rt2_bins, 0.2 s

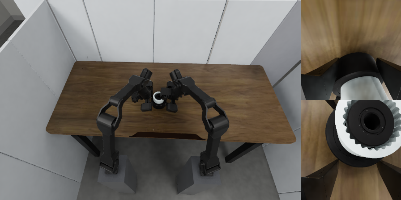R 372 -48 29, 15 39 -91, 99 -4 15, 60. L 375 46 30, 16 -32 -94, 99 -1 17, 58. Camera -181 25 865, 56 3 -83, 2 -100 -2

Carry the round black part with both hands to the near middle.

0 128 127 128 128 127 128 74 128 129 129 129 128 129 78
